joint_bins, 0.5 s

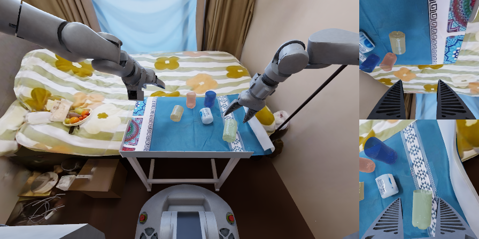R joints 44 -66 -111 -100 159 -35 -52, 514 -236 98, 15 18 -97, -27 -94 -22, 87. L joints -81 44 155 -121 42 4 -28, 623 156 201, 63 -18 -76, 16 98 -10, 86. Base. Head 0 51. Camera 47 25 631, 65 1 -76, 1 -100 -1

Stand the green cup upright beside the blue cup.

141 130 110 128 129 132 136 186 128 134 127 130 130 121 131 186 128 128 128 128 128
